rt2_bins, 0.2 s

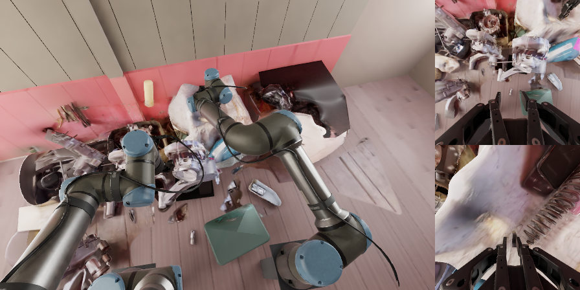R 852 -98 385, -1 -1 -100, 64 -76 0, 24. L 380 175 623, 17 3 -99, 17 -99 0, 51. Camera 15 -6 1387, 52 -7 -85, -14 -99 0

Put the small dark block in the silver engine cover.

0 128 127 127 128 128 127 184 128 128 128 128 128 128 106
